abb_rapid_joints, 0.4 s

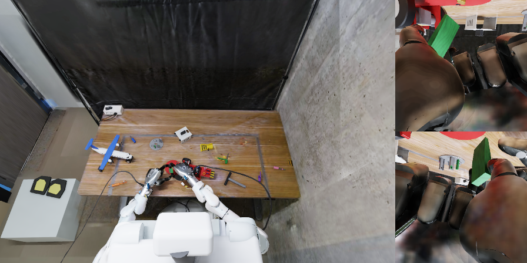R joints -60 -32 -42 -119 -60 -11 -2, 430 109 104, 30 55 -78, -88 -17 -45, 26, tips -27 -143 238, -26 -179 240, -7 -144 142, 13 -146 138, 32 -150 128. L joints 82 30 8 -97 48 -28 27, 433 124 78, 43 -72 -55, 87 19 45, 50, tips -38 139 234, -38 199 235, -12 152 144, 5 158 133, 24 162 123. Camera -106 -29 1373, 55 -2 -83, -2 -100 2
T_ROB_R: MoveAbsJ [-60.4,-31.7,-42.1,-118.6,-60.0,-10.9,-2.1], vmax, fine, tool0;
T_ROB_R: g_MoveTo 25.8;
T_ROB_R: Set_thumb [-27.2,-143.4,238.1];
T_ROB_R: Set_index [-26.1,-178.6,239.6];
T_ROB_R: Set_middle [-7.5,-144.1,141.8];
T_ROB_R: Set_ring [12.5,-146.0,137.6];
T_ROB_R: Set_little [32.2,-149.7,128.1];
T_ROB_L: MoveAbsJ [82.0,30.2,7.9,-97.2,48.0,-27.6,27.2], vmax, fine, tool0;
T_ROB_L: g_MoveTo 49.8;
T_ROB_L: Set_thumb [-37.7,139.0,233.8];
T_ROB_L: Set_index [-37.8,199.3,234.6];
T_ROB_L: Set_middle [-12.2,152.4,143.9];
T_ROB_L: Set_ring [5.3,158.4,133.0];
T_ROB_L: Set_little [24.1,162.5,123.1];

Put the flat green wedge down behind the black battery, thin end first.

T_ROB_R: MoveAbsJ [-60.3,-31.9,-41.7,-120.8,-59.9,-11.5,0.2], vmax, fine, tool0;
T_ROB_R: g_MoveTo 0.0;
T_ROB_R: Set_little [32.1,-149.7,128.0];
T_ROB_L: MoveAbsJ [82.0,30.2,7.9,-97.3,48.0,-27.6,27.2], vmax, fine, tool0;
T_ROB_L: g_MoveTo 52.2;
T_ROB_L: Set_thumb [-37.6,139.2,233.8];
T_ROB_L: Set_index [-37.7,199.0,234.6];
T_ROB_L: Set_middle [-12.2,152.3,144.0];
